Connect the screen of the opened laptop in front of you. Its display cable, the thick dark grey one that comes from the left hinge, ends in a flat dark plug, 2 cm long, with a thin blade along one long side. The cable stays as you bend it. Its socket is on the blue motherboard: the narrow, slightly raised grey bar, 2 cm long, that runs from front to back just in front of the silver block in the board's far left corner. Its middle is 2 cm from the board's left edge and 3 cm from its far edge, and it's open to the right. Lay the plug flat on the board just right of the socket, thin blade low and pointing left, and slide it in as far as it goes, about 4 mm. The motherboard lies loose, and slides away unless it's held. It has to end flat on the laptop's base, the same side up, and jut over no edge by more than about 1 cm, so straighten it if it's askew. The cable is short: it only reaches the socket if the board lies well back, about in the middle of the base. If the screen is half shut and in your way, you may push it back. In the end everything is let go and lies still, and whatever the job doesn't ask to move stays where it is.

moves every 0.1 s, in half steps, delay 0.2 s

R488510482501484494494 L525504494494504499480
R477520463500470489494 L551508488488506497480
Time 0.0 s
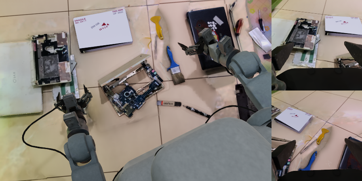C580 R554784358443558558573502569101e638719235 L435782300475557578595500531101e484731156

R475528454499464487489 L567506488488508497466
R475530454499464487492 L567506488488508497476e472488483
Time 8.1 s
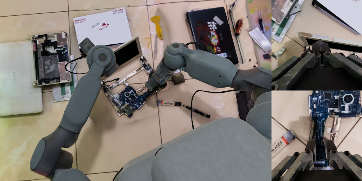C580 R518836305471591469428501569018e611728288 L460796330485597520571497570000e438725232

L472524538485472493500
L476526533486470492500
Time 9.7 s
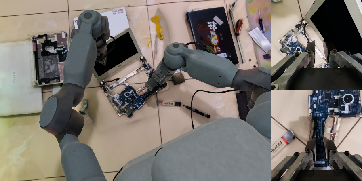C580 R518836305471591469428501569018e611728288 L469807330507597479506521598016e448712260

L526514481495492496505e495494502
L508512486496492500500
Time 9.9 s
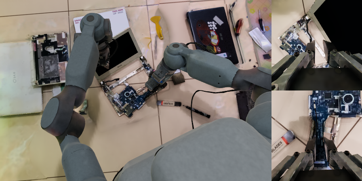C580 R518836305471591469428501569018e611728288 L472809327509597477502523597017e448713260

L512510488496494498500
L516510489496494498500
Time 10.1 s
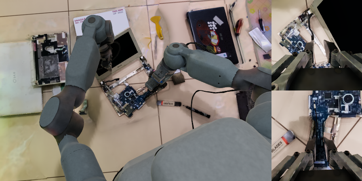C580 R518836305471591469428501569018e611728288 L474810326510596476500524597020e447713260

L517508492497494497500
L514506493
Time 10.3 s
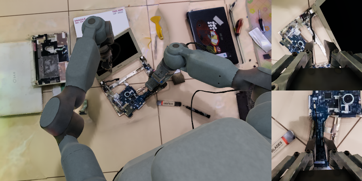C580 R518836305471591469428501569018e611728288 L475811324511596475497526597021e448713260

L512508492498496499500
L515506491496496498500
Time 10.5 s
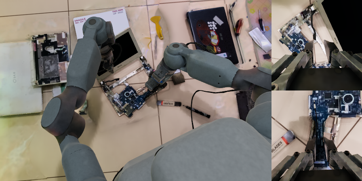C580 R518836305471591469428501569018e611728288 L476812323513596474496527596021e448714259

L511504496
L505500498
